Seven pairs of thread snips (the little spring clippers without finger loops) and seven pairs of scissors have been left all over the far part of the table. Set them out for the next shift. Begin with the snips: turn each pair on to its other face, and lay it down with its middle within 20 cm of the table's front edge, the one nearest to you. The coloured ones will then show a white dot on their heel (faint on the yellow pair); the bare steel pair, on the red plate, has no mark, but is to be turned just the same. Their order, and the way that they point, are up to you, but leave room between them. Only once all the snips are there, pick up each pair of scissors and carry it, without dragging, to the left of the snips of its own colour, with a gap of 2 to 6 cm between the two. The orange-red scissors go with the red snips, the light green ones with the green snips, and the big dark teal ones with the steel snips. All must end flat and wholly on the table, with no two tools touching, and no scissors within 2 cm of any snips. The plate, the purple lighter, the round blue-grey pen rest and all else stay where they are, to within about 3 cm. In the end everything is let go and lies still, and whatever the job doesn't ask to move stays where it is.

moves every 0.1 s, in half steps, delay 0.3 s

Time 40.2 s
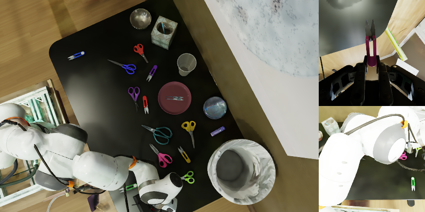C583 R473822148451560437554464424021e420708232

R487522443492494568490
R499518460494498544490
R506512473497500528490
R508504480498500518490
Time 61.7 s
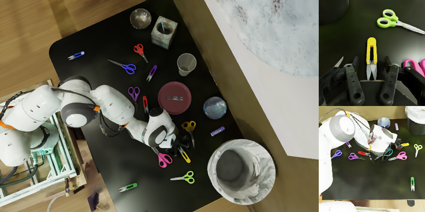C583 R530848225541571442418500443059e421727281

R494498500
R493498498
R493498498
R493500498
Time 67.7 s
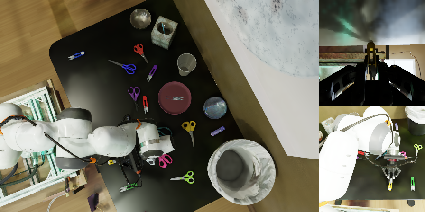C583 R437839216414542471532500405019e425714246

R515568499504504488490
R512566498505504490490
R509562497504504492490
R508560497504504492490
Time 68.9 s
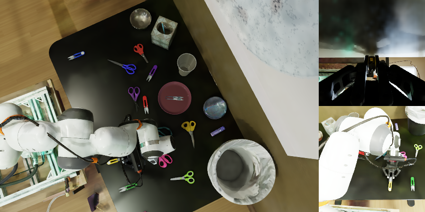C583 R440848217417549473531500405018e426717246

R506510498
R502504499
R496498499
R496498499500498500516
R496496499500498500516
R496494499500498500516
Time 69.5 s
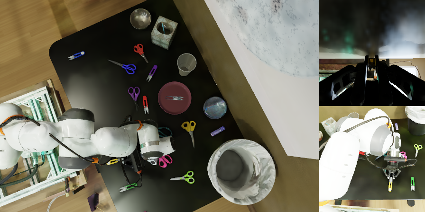C583 R440848217417549474530500405017e426718246

R497492499500498500508
R497486497
R497480497
R497460497
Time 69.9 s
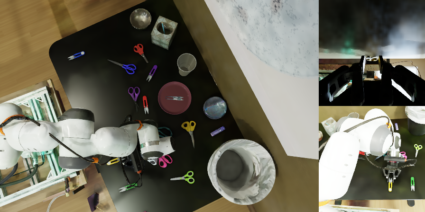C583 R440848217417549474530500405034e426718246

R497440497
R499418496497500497500
R497398499492504496500
R498392494477514489500
R495392491464522483500
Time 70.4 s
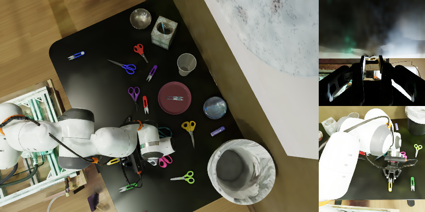C583 R440847216417550474530500405033e426717246

R497410484444538473523
R497430480431550464523
R502452476422560457521
R503464472417566454511
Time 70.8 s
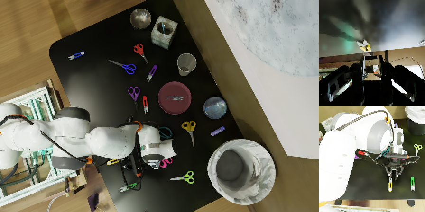C583 R444839213419553475523489403035e423711246

R505468471416572453500
R507470472418576452500
R508470474421580453500
R508470474423582452500
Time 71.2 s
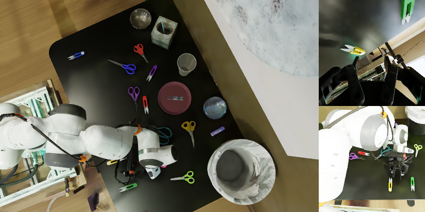C583 R447835207424561476489452413057e421705248

R506470475425586454500
R505470477428588455500
R506472479430590456500
R506472479433592457500
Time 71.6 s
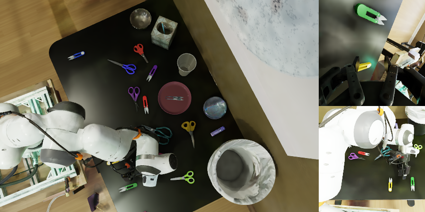C583 R452836200432570478446432451057e420703250

R506474481437594458500
R504476482441596457500
R504478482443600458500
R504480482446602459500
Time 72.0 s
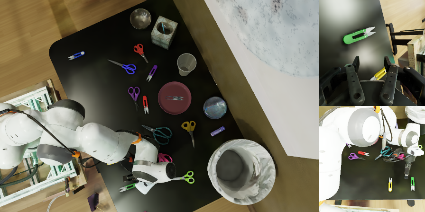C583 R456835193441578480420440506057e419702252

R503488484451602462500
R505498484456600464500
R500514487462588471500
R499528490469578477500
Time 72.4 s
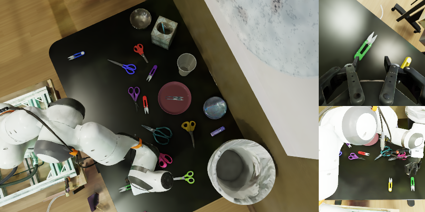C583 R461834187451585482426469559057e418701253

R491538499478556484500
R489544504486540490500
R487538511492524496500
R486530513496516499500e508518510
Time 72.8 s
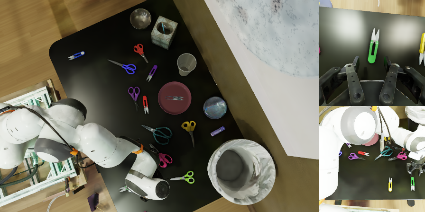C583 R464836182459590486455494589057e419702253

R489522517501510502500
R492518520501508502500
R496516518
R496518518
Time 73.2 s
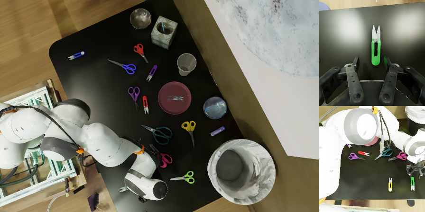C583 R463843181461591485465500594057e421707254

R496518518
R496520518
R496516518
R496512518503506501500
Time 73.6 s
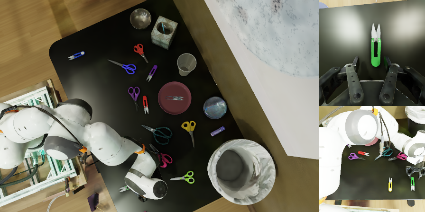C583 R463846181461591485465501594057e422709254

R496506518504506501500
R496502518504506501500
R496498518504506501500
R496498518504506501500
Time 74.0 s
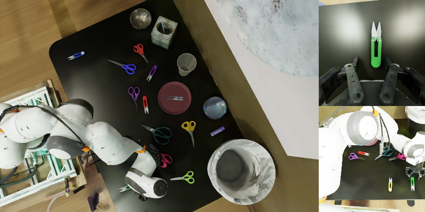C583 R463848181460590484465501594057e423711255

R496498518504506501500
R496498518504506501500
R494496515504504501500
R495492510
R496490508
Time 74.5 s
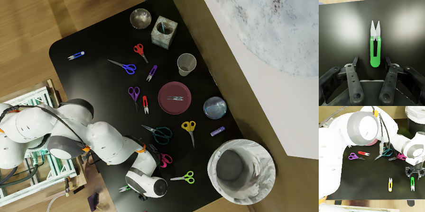C583 R463849181460590484466501594057e423712255

R496488508
R496490508
R494494506
R493498504
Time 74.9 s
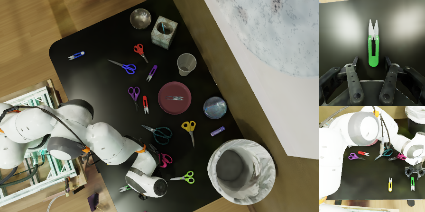C583 R463849182460591486467500594057e423711254

R492500501
R493502498
R493500498
R497500497
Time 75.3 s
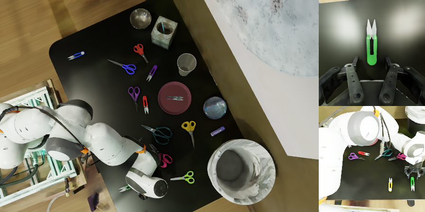C583 R463848183460591487468499595057e423710254

hold
hold
hold
R501500497498500501460
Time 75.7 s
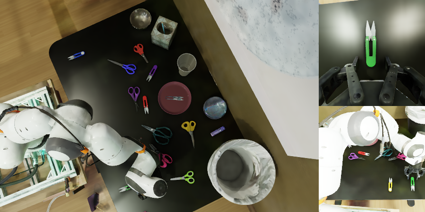C583 R462848183460591488468499595057e423710254

R501500497498500501460
R501500497498500501460
R502500499499500498460
R502500499499500498467
R502500499499500498477
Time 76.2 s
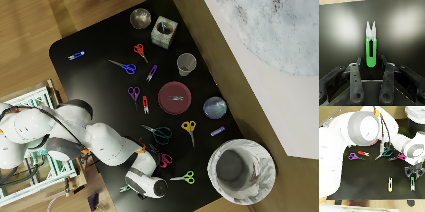C583 R462848183459591487467499595039e423710254

R502502499499500498480
R502502499499500498480
R502492499499500498480
R502482499
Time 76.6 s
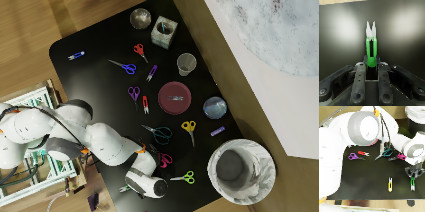C583 R462848183459591487467499595021e423710254

R502448499
R499418498
R494392500501496504490
R488376508504492507490
R484382510511476515490
R480394511516460522490
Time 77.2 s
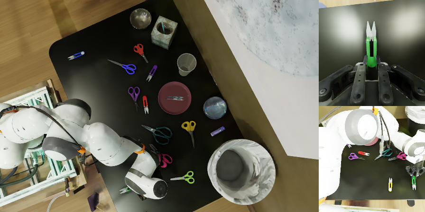C583 R464842182461591486467500594021e421706254

R475430507528438533490
R473460503535422541490
R474484498542412549490
R481498494548408553490
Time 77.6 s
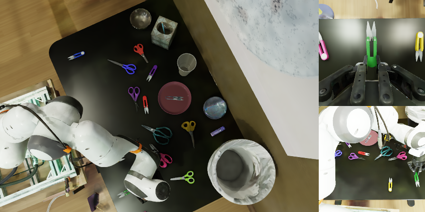C583 R463826182457589484456495590021e416698255

R486502490554408558490
R490504482557408561490
R490506478562412563490
R491508480565414567490
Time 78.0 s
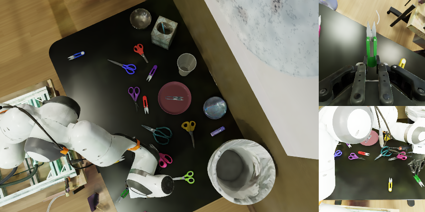C583 R458821183446581479427467560021e415696254

R491510480568418568490
R492510482570422569490
R492512482573426570490
R492512482576430573490
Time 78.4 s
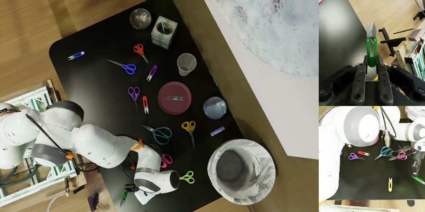C583 R455820182434570474426434510021e418700250

R490512484580436574490
R490514484583440575490
R490514484585446577490
R490514484587450576490
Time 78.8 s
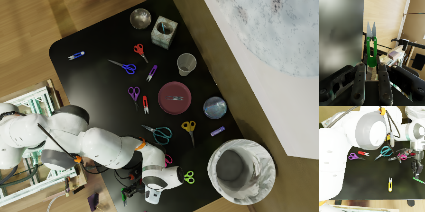C583 R452820180423556469457419460021e422707247

R491516486588456578490
R492520488590460577490
R492530490584468573490
R493540492580474568490
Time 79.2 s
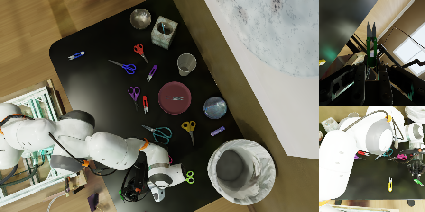C583 R450819179415540465502437423021e425715243

R496548493564482556490
R498552494549488545490
R499550496532494531490
R501546497522498520490
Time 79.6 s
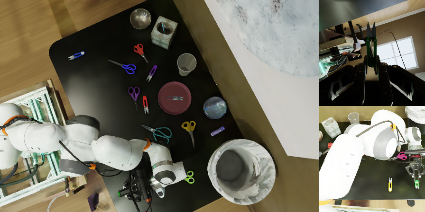C583 R448820178411525463532477408021e427725240

R502538499513500514490
R503532501510502511490
R508536506509502508490
R516544509508502506490
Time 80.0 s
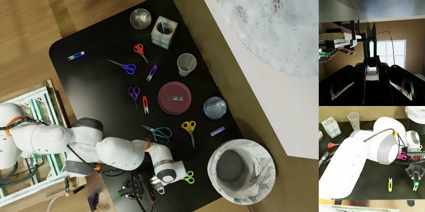C583 R447825177410520462538495408021e428734238

R531562517509502501490
R542576524511502496490
R548580528514502491490
R551584531518504483490
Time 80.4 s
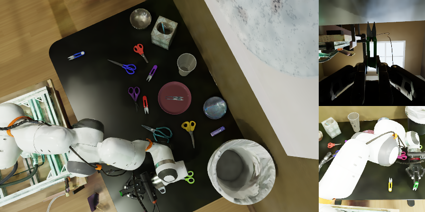C583 R449828177410520461539496408021e429738238

R548590530521504474490
R544592529525504468490
R534592524526504464490
R525590523527506461490
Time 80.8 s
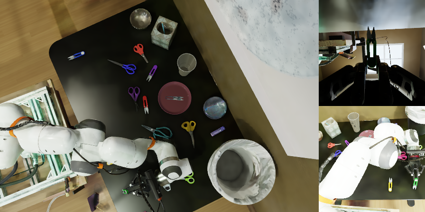C583 R456831179412525460540496408021e429744238

R508576523523506467490
R497562522520508472490
R487548523515508482490
R483538525511508490490
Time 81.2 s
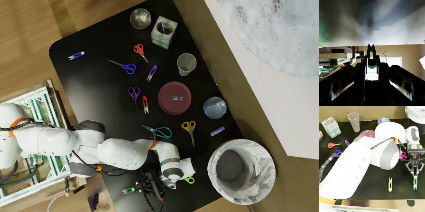C583 R464839181418542462541497409021e429742236

R481536525508506493490
R481536525509506495490
R481536525508506497490
R482534523508506497490
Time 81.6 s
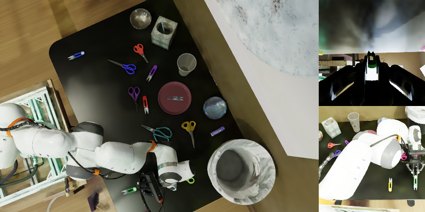C583 R465842180421550464540498409020e428736235

R485528518506506498490
R491518510
R497508503
hold
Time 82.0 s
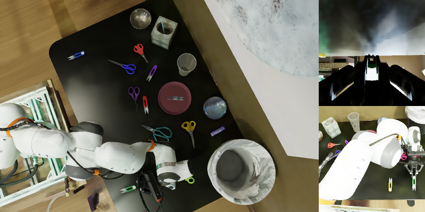C583 R464845183422552466539499408020e428735235

R504500499
R504498499
R504498499
R504498499
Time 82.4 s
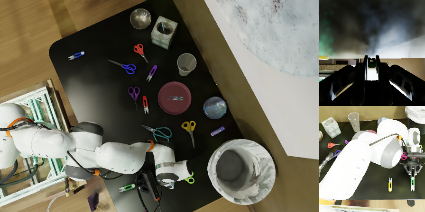C583 R463846184421553468538500407020e428735235

R504498499
R504498499
R504498499
R504498499
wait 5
R497498499
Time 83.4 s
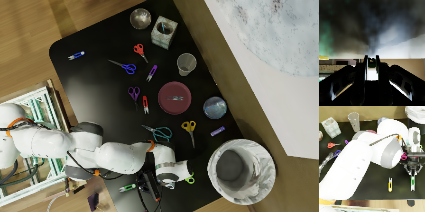C583 R463846184422553468538500407020e428735235

R496498499
R496496499500500500514
R496496499500500500514
R496494499500500500513
R496492501500500500506
R496486501
R496482501
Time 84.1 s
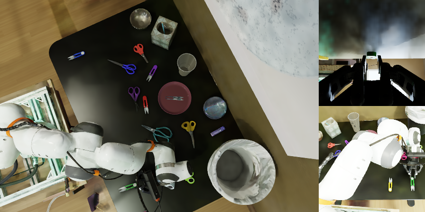C583 R463846184422553468537500407031e428735234

R496460501
R494442502
R492424509500500500500
R491412516500500500500
